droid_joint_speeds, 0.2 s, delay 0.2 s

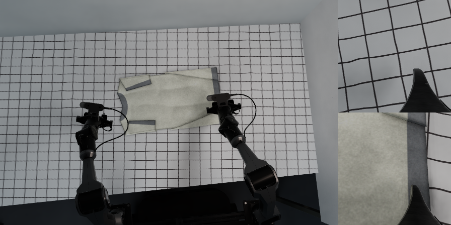R joints 22 118 -74 -46 19 55, 487 -174 46, 61 -4 -79, 7 -99 11, 41. L joints 8 108 -68 -13 29 33, 440 368 90, 47 1 -88, -17 -98 -10, 41. Camera 240 65 1461, 14 0 -99, -4 -100 0

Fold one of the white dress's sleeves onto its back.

[-0.01, 0.00, 0.01, -0.01, -0.01, 0.01, 0.58, 0.00, 0.00, 0.00, 0.00, 0.00, 0.00, 0.58]
